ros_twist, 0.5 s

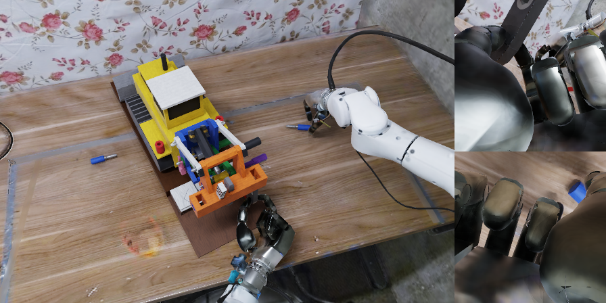R 648 -335 25, 10 24 -97, -93 38 0, 33, tips 50 -132 244, 52 -176 243, 48 -134 149, 70 -130 139, 78 -143 115. L 452 -91 73, 96 1 28, 2 -100 0, 11, tips -22 146 234, -23 164 234, -7 147 143, 14 148 139, 24 161 123. Camera 64 92 893, 54 -16 -83, -29 -96 0

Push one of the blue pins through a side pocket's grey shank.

right_twist: {linear: {x: 0.006, y: 0.008, z: -0.026}, angular: {x: 0.00, y: 0.00, z: 0.00}}
right_gripper: {position: 0.024}
right_thumb: {thumb_x: 0.001, thumb_y: -0.004, thumb_z: -0.002}
right_index: {index_x: 0.000, index_y: 0.000, index_z: 0.000}
right_middle: {middle_x: 0.000, middle_y: 0.000, middle_z: 0.000}
right_ring: {ring_x: 0.000, ring_y: 0.000, ring_z: 0.000}
right_little: {little_x: 0.000, little_y: 0.000, little_z: 0.000}
left_twist: {linear: {x: 0.000, y: 0.000, z: 0.000}, angular: {x: 0.00, y: 0.00, z: 0.00}}
left_gripper: {position: 0.000}
left_thumb: {thumb_x: 0.000, thumb_y: 0.000, thumb_z: 0.000}
left_index: {index_x: 0.000, index_y: 0.000, index_z: 0.000}
left_middle: {middle_x: 0.000, middle_y: 0.000, middle_z: 0.000}
left_ring: {ring_x: 0.000, ring_y: 0.000, ring_z: 0.000}
left_little: {little_x: 0.000, little_y: 0.000, little_z: 0.000}
